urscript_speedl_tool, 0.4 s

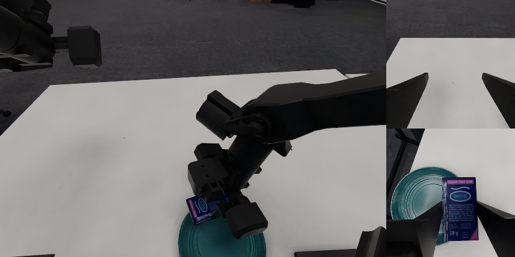R 20 386 181, -39 91 -14, -34 0 94, 47. L -259 159 376, -3 64 77, 100 1 4, 86. Camera 460, -3 69 73, 100 4 0

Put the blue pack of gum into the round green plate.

speedl(in_tool([-0.007, -0.085, 0.011, 0.12, 0.05, -0.27]), a=5) # right
rq_move(132) # right
speedl(in_tool([0.000, 0.000, 0.000, 0.00, 0.00, 0.00]), a=5) # left
rq_move(0) # left
